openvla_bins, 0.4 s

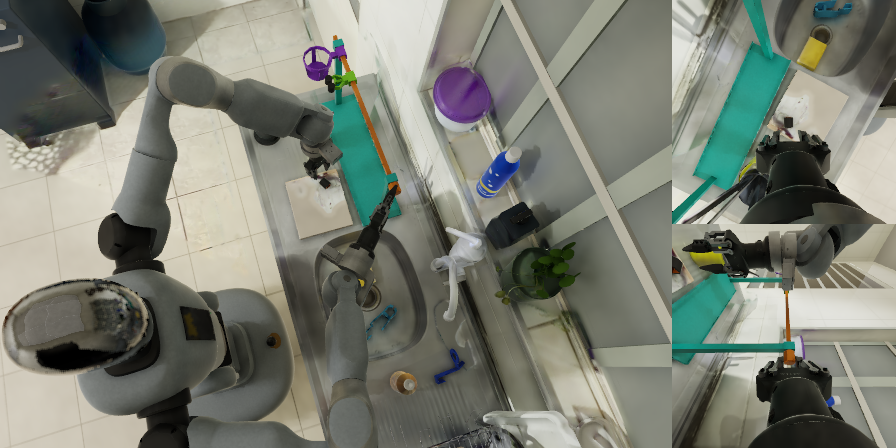R 148 -86 1208, 46 -85 25, -1 -29 -96, 26. L -46 -156 1468, 5 33 94, -71 67 -19, 43. Camera 1444, 0 -29 -96

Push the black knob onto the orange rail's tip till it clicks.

128 128 128 128 128 128 0 131 136 146 131 124 129 106
